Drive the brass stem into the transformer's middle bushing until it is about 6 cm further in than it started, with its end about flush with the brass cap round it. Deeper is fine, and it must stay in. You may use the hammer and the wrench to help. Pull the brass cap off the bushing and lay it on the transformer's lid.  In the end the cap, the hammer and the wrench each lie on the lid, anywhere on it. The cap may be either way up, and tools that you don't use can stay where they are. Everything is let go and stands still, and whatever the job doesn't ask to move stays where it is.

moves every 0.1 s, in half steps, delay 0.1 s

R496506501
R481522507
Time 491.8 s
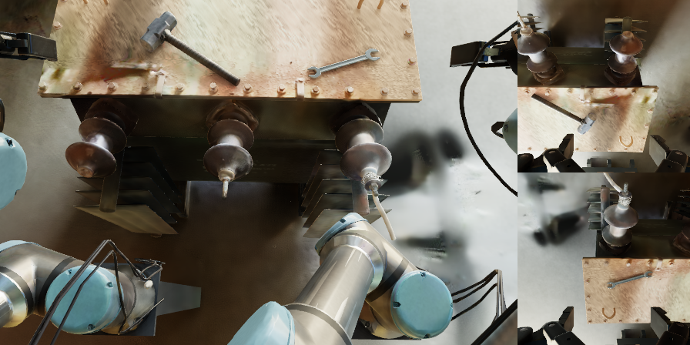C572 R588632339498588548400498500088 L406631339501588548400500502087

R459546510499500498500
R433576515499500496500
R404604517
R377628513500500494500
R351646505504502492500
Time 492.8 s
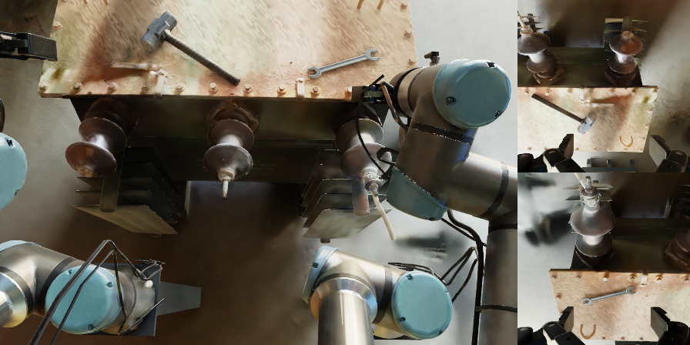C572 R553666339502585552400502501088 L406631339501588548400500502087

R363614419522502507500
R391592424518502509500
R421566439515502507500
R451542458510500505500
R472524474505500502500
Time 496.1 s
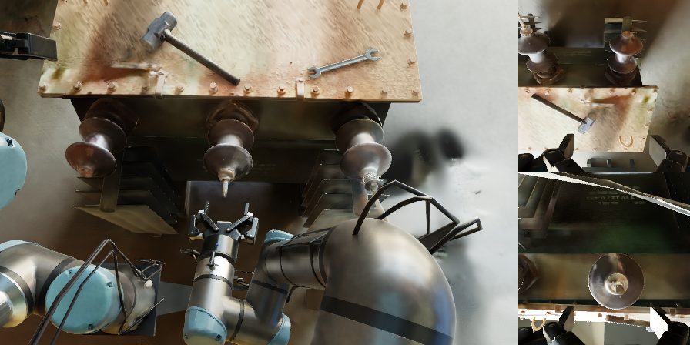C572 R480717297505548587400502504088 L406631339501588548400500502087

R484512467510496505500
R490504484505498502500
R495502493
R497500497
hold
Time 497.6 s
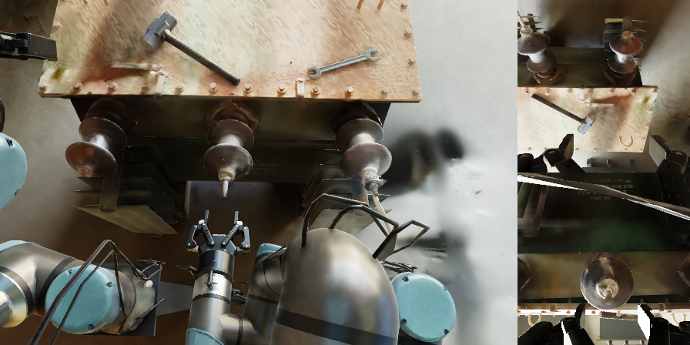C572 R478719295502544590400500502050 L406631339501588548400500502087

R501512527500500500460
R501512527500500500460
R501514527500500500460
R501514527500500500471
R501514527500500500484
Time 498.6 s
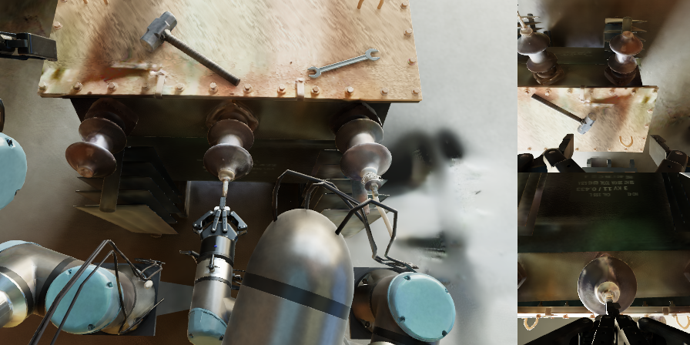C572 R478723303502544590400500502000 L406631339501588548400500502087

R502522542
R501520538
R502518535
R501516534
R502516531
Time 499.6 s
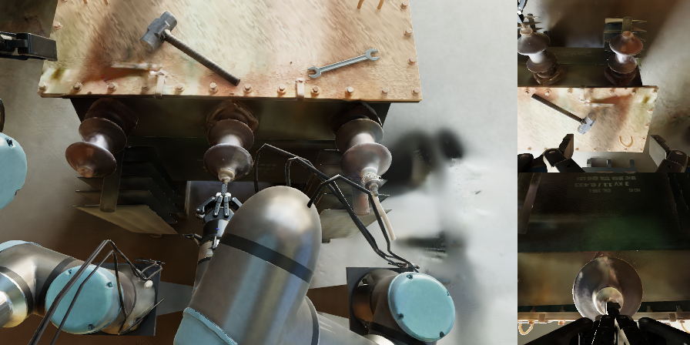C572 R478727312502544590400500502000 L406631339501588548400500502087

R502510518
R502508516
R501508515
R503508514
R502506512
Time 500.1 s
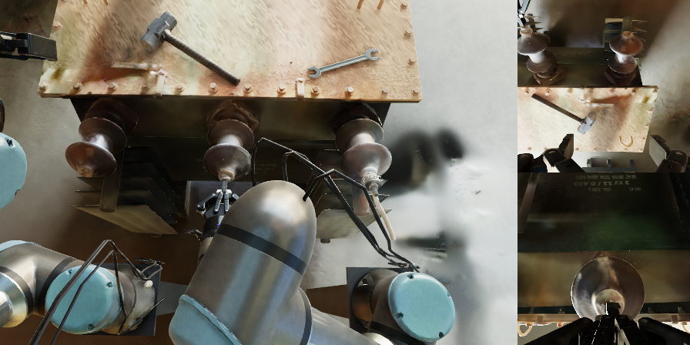C572 R478729315502544590400500502000 L406631339501588548400500502087

R502506512
R501506510
R501506510
R501504508
R503504508
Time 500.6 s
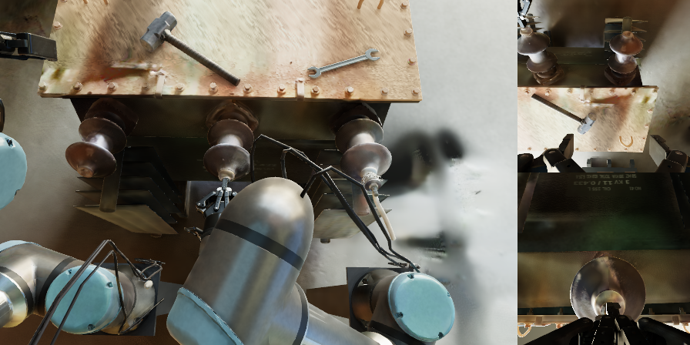C572 R478729316502544590400500502000 L406631339501588548400500502087

R502504506
R502502506
R501502504
hold
R502500499
R501500497
R501498496
R502498493
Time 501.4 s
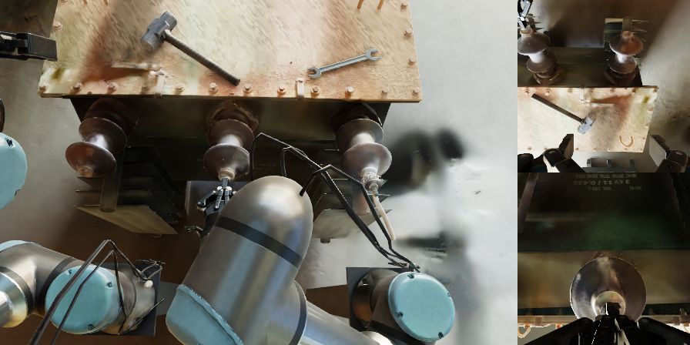C572 R478730316502544590400500502000 L406631339501588548400500502087

R501496496
R501496496
R501496496
R501498496500500500540
R501498496500500500540
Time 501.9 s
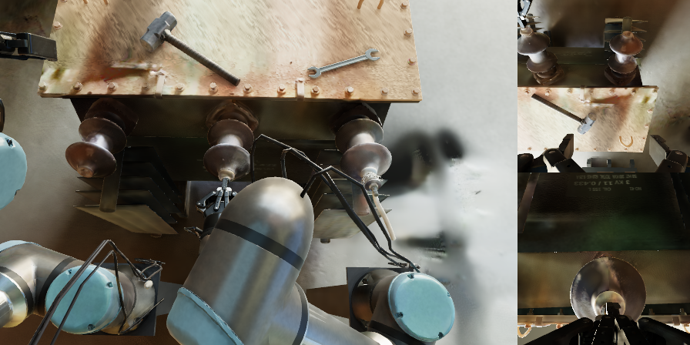C572 R478729316502544590400500502000 L406631339501588548400500502087

R501498497500500500540
R501498497500500500540
R502498499500500500540
R502498499500500500540
R500500500500500500526
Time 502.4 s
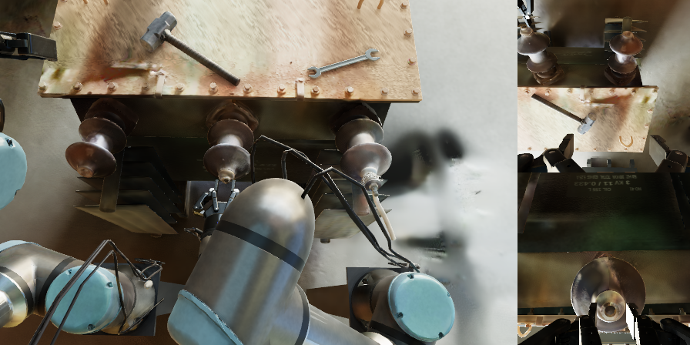C572 R478729315502544590400500502040 L406631339501588548400500502087

R500500500500500500524
R500500500500500500518
R500500500500500500506
hold
hold
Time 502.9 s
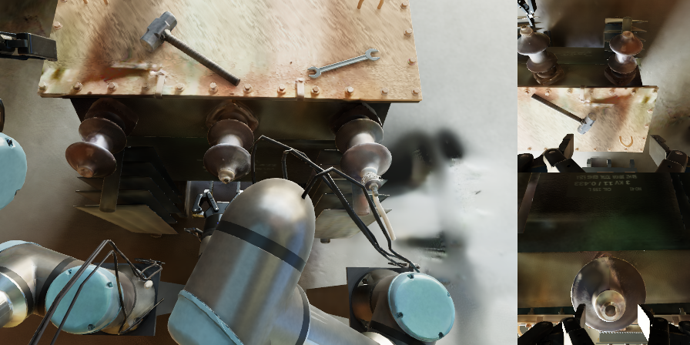C572 R478729315502544590400500502064 L406631339501588548400500502087

R501504508
R502506516
R500512525
R501516534
R501518534
R500518532
R500514525
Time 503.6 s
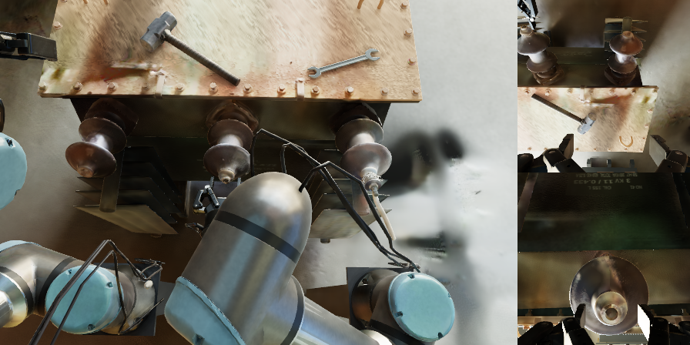C572 R478730319502544590400500502064 L406631339501588548400500502087

R500512519
R500508513
R501506508
R500504506500500500460
R500504506500500500460
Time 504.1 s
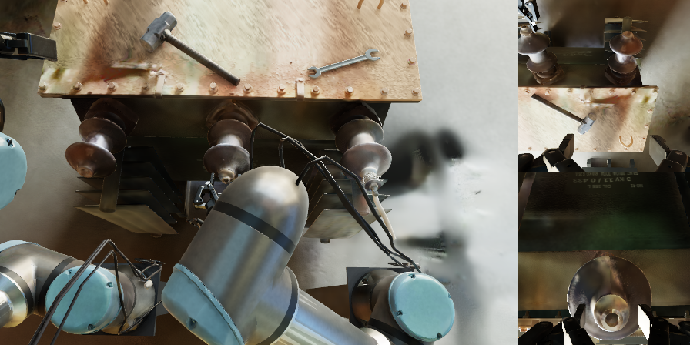C572 R478732321502544590400500502064 L406631339501588548400500502087

R499504504500500500460
hold
R500502500500500500460
R500502500498500501460
R500502500498500501460
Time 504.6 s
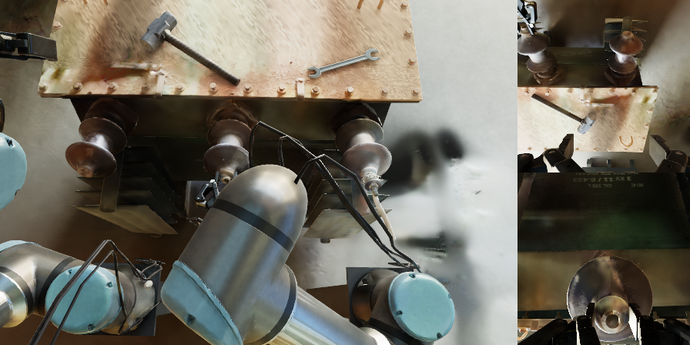C572 R478732322502544590400500502043 L406631339501588548400500502087

R500502500498500501460
R499498492
R499494485
R498490477
R499484466
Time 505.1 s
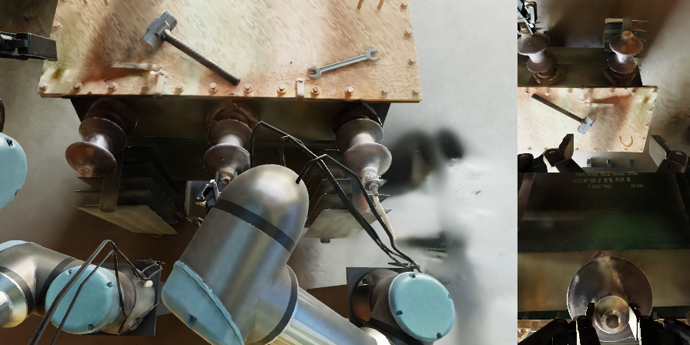C572 R478732321502545589400500503043 L406631339501588548400500502087

R499482460
R499478460
R498476458496500499490
R499474460492500501490
R499468462479500501490
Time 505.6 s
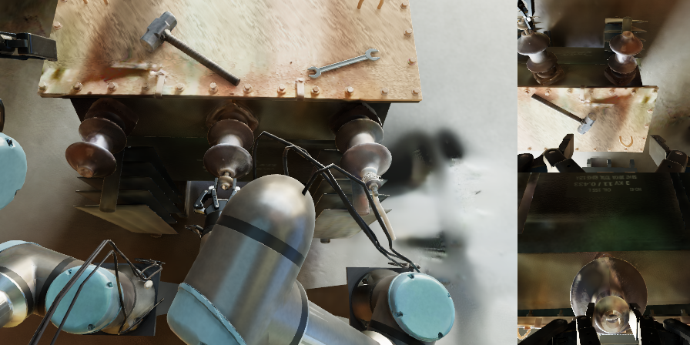C572 R478729316502546589400500502043 L406631339501588548400500502087

R501464466466500501490
R501462472454500501490
R503460478443500501490
R505458485437500501490
R507456491433500502490
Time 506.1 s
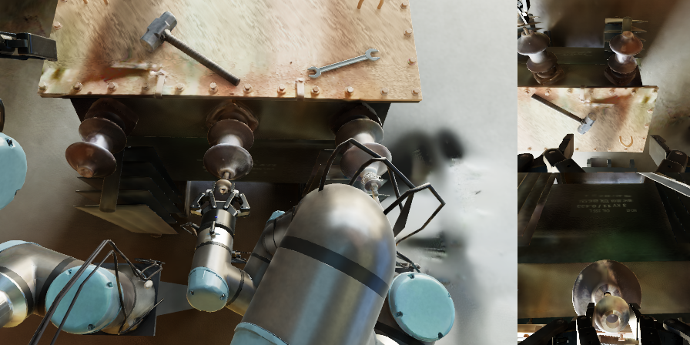C572 R477724312502563577400500502043 L406631339501588548400500502087

R508456497433500502490
R507454502431502503490
R507456508431500503490
R507456513431500503490
R508458516436500504490
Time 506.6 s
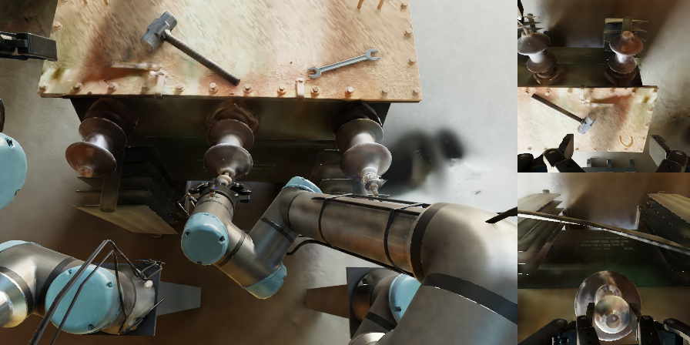C572 R478718313501587550400500502043 L406631339501588548400500502087

R507458521439500502490
R505468515456500503490
R504476511471502502490
R502484506484502502490
R501490502492500501490
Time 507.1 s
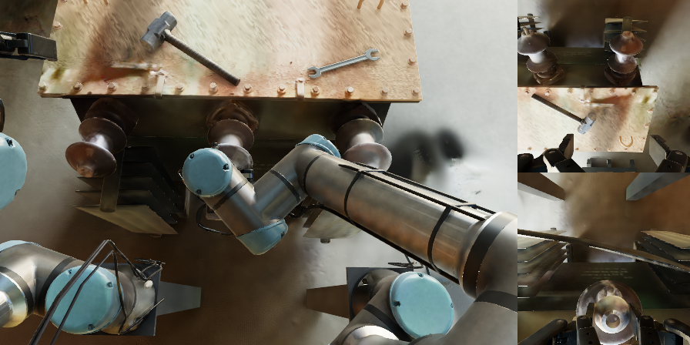C572 R479713315500596527400500502043 L406631339501588548400500502087

R500494500
hold
hold
hold
hold
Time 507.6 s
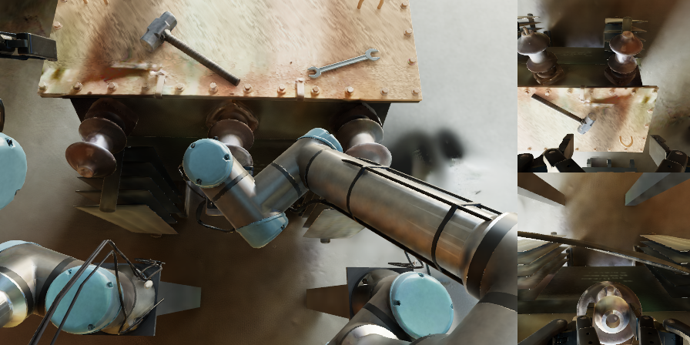C572 R479713315500597525400500502043 L406631339501588548400500502087

R501500515
R500498553497500497490
R501496612492502494490
R512498680485502493490
R531498746478502493490
R530500708482500496490
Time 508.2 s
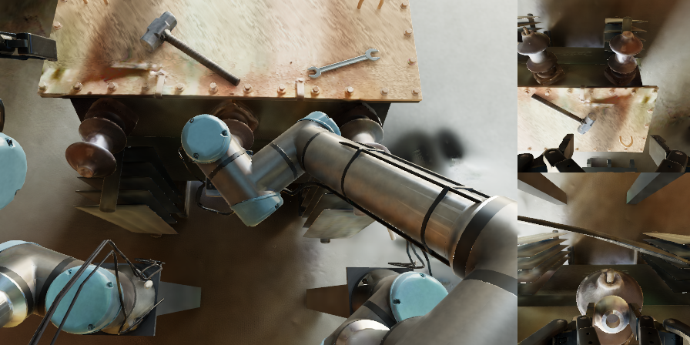C572 R479712330502598522400502502042 L406631339501588548400500502087

R557504743478500497490
R590510769477500500490
R581512718481500500490
R612516741479500501490
R636522743478500504490
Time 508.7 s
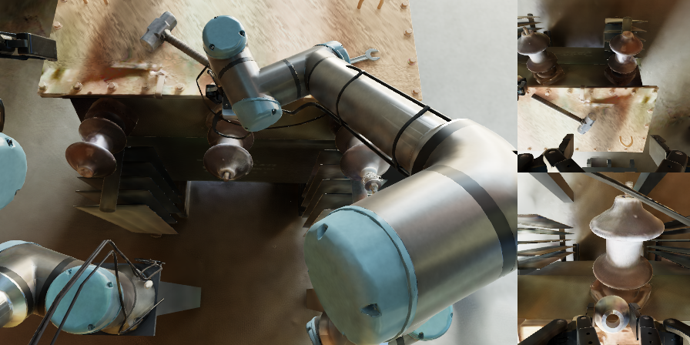C572 R489712367503599511400503502042 L406631339501588548400500502087

R614520691482500504490
R629524686483500506490
R626524661485502505490
R611522630489502506490
R581518592492502503490
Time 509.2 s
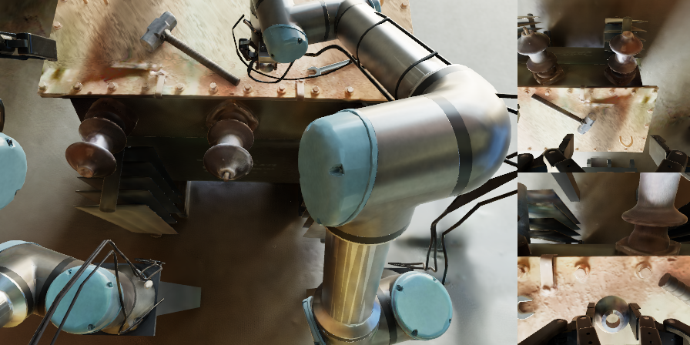C572 R508714396501600502400501502042 L406631339501588548400500502087

R551512554
R527510529
R513508512
R506506506
R503506503
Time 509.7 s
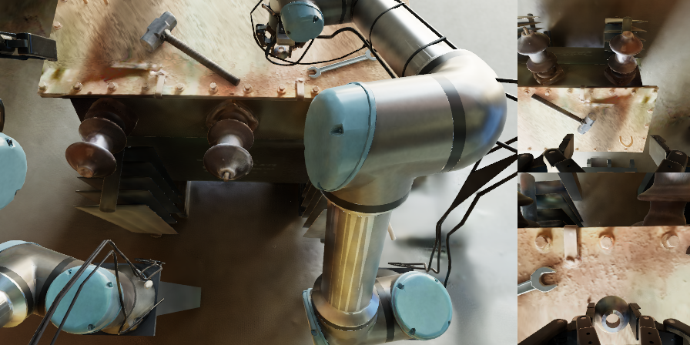C572 R514715402500600500400500503042 L406631339501588548400500502087

R503504501
R500504500
hold
hold
hold
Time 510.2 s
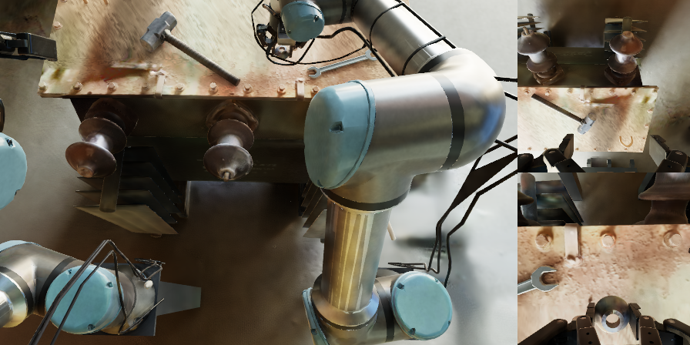C572 R514716403500600500400500503042 L406631339501588548400500502087

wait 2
R499512498
R499524498
R499524498
R499530498
R499532498
R499532498
R499530498
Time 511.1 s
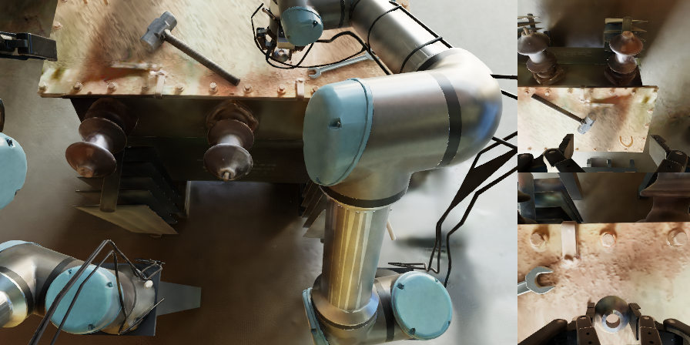C572 R514720403500600500400500503042 L406631339501588548400500502087

R500524500
R500518500
R500514500
R499510498
R499506498498500501540
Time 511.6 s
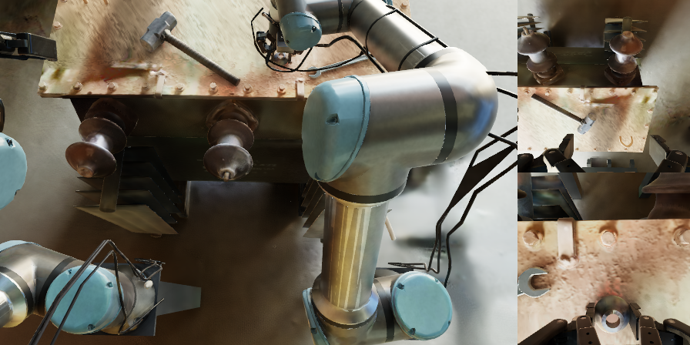C572 R514723403500600500400500503042 L406631339501588548400500502087

R499502498498500501540
R499500498498500501540
R500498500500500500540
R500484500501500502540
R501474502501500502529
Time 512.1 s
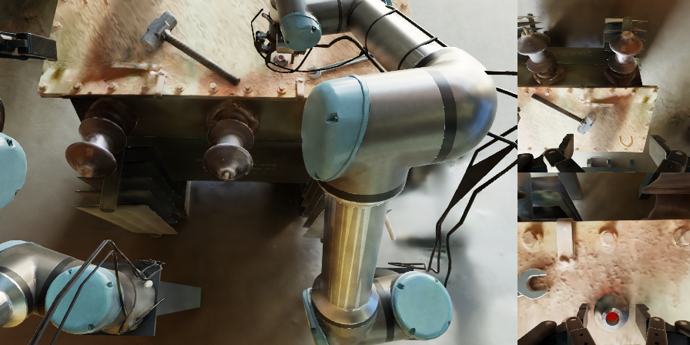C572 R514723402500600499400500503073 L406631339501588548400500502087

R501462502500500500515
R501452502500500500505
R503448501502500499505
R503458501
R503458501
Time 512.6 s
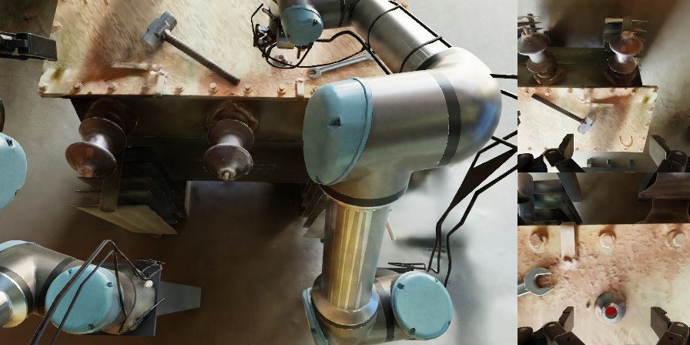C572 R514718402500600499400500503088 L406631339501588548400500502087

R501456502
R501452502
R501448502
R501446502
R501458502
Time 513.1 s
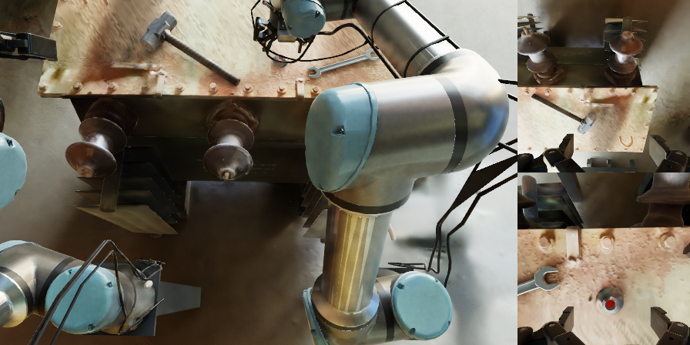C572 R514712402500600500400500503088 L406631339501588548400500502087

R501470502
R501482502
R501488502
R501492502
hold
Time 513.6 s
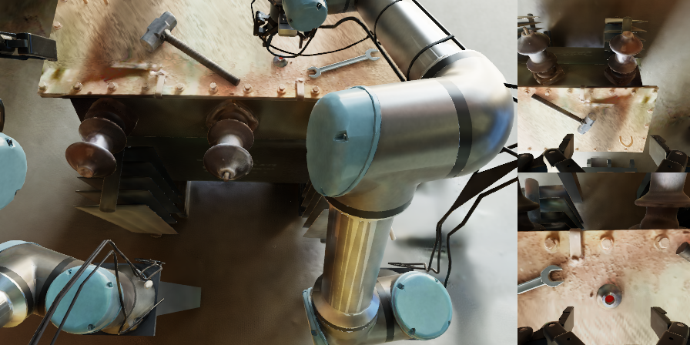C572 R514708402500600500400500503088 L406631339501588548400500502087

hold
hold
hold
hold
hold
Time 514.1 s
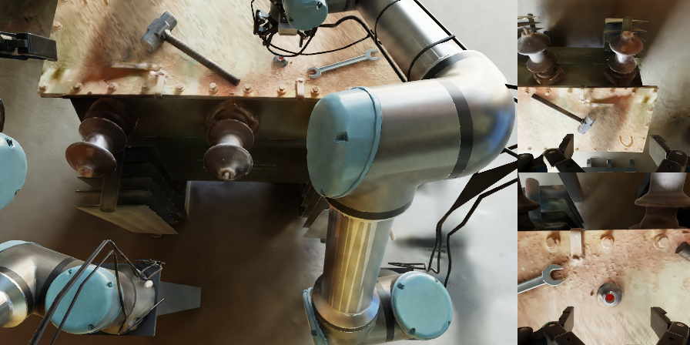C572 R514708403500600500400500503088 L406631339501588548400500502087

hold
R499504498
R499504498
R501504497
hold
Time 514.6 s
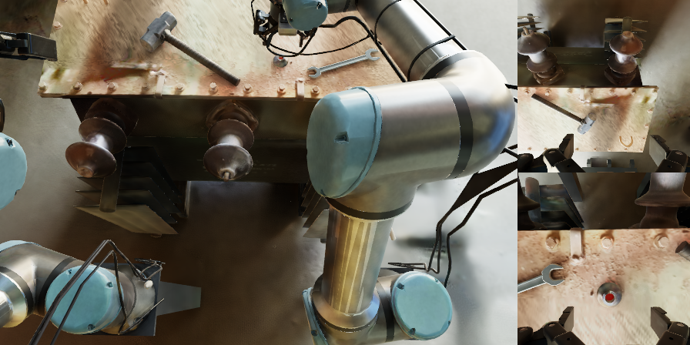C572 R514708403500600500400500503088 L406631339501588548400500502087

hold
hold
hold
hold
hold
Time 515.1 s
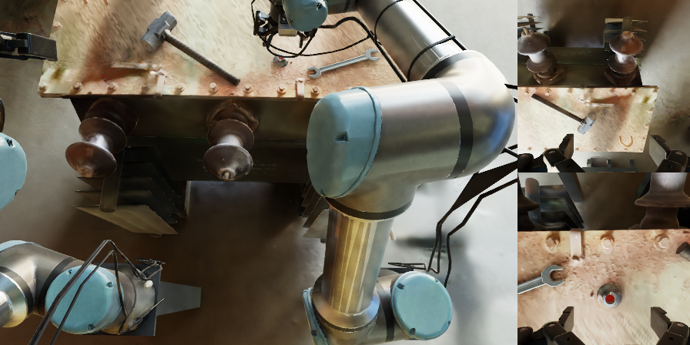C572 R514708402500600500400500503088 L406631339501588548400500502087

done
